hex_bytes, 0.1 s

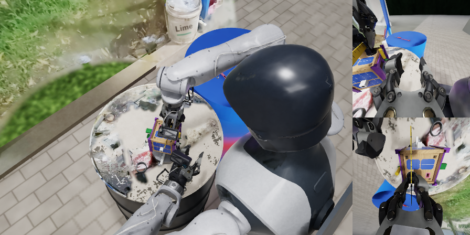R -13 992 562, -3 99 -14, -96 0 26, 13. L 75 1014 465, 49 1 87, 87 0 -49, 41. Camera 1192, 0 86 52, 100 0 0

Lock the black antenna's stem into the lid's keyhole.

7FE8017F87FB800809FFF800800800800800800A6D
